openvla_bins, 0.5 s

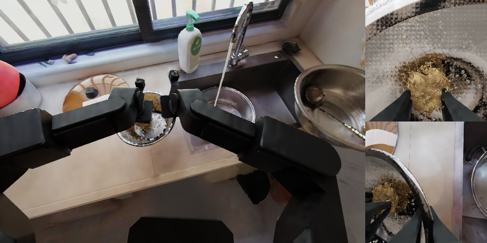R -47 -44 577, -36 6 93, 93 -11 36, 10. L -144 -11 591, 2 30 95, 100 6 -4, 36. Camera 811, -2 -47 -88

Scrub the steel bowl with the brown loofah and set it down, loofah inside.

128 128 128 128 128 128 0 134 137 124 118 136 125 52
